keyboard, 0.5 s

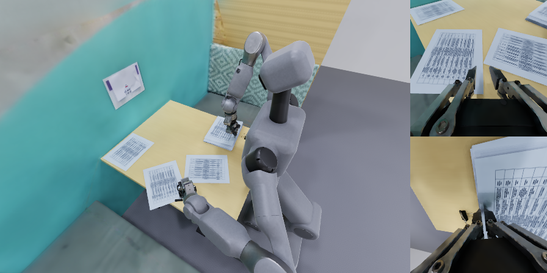R 223 949 933, 25 96 8, -89 20 40, 9. L -117 934 522, -28 65 71, 93 0 36, 31. Camera 991, 0 72 70, 100 0 0

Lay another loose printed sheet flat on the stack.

R> d1 r11 w8 z16 L> d1 f26 w1 x1
